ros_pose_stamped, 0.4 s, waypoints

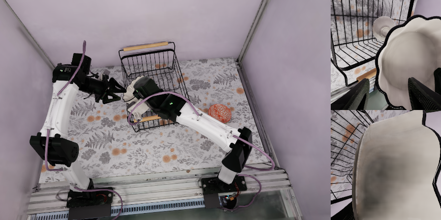R 350 23 319, 75 33 -56, 27 63 73, 45. L 356 119 299, 7 -75 -66, 20 -64 74, 46. Camera -128 -38 1000, 48 -3 -87, -9 -100 -2
right_pose: {position: {x: 0.3505, y: 0.0231, z: 0.3186}, orientation: {x: 0.289, y: 0.836, z: 0.318, w: 0.342}}
right_gripper: {position: 0.0445}
left_pose: {position: {x: 0.3555, y: 0.1190, z: 0.2993}, orientation: {x: 0.905, y: 0.105, z: -0.008, w: 0.411}}
left_gripper: {position: 0.0464}

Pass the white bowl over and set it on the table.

right_pose: {position: {x: 0.3504, y: 0.0232, z: 0.3186}, orientation: {x: 0.289, y: 0.836, z: 0.318, w: 0.342}}
right_gripper: {position: 0.0000}
left_pose: {position: {x: 0.3585, y: 0.1091, z: 0.2780}, orientation: {x: 0.909, y: 0.120, z: -0.019, w: 0.399}}
left_gripper: {position: 0.0461}
